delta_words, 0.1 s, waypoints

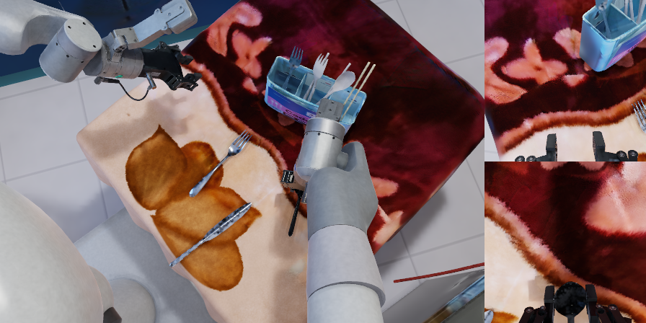R 119 968 240, 1 100 3, 96 0 -27, 28. L -99 850 442, 60 74 30, 44 0 -90, 33. Camera 1020, 0 96 29, 100 0 0

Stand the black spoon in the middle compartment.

R right 1 up 28 away 16 tipaway 11 cw 2 tipright 4 close 5 L right 0 tipright 1 open 1
